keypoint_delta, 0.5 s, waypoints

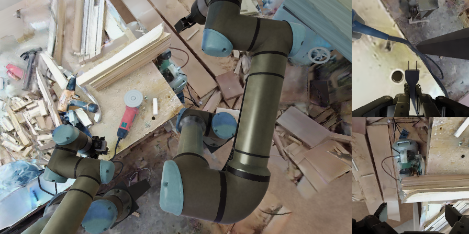R 48 554 510, -28 88 39, -83 -2 -56, 88. L -389 916 58, 0 99 -14, -1 -14 -99, 10. Camera 967, 0 97 26, 100 0 0

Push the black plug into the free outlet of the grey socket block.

L501459482504507545497499525
